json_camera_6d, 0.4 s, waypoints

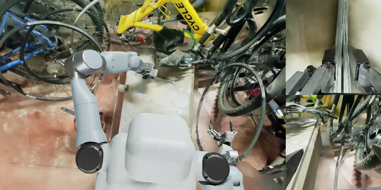R 417 136 1130, 7 -79 60, 100 8 -2, 101. L 69 -119 1371, 44 21 87, -25 96 -10, 18. Camera 1526, 1 -33 -94
{"right": {"position": [0.417, 0.136, 1.130], "rotation": [0.028, -0.604, -0.796, 0.997, 0.076, -0.023], "gripper": 0.101}, "left": {"position": [0.069, -0.119, 1.371], "rotation": [0.859, 0.177, -0.480, -0.254, 0.962, -0.099], "gripper": 0.018}}

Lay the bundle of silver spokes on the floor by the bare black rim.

{"right": {"position": [0.417, 0.136, 1.130], "rotation": [0.029, -0.604, -0.796, 0.997, 0.076, -0.022], "gripper": 0.101}, "left": {"position": [0.065, -0.120, 1.355], "rotation": [0.857, 0.170, -0.487, -0.251, 0.962, -0.106], "gripper": 0.000}}
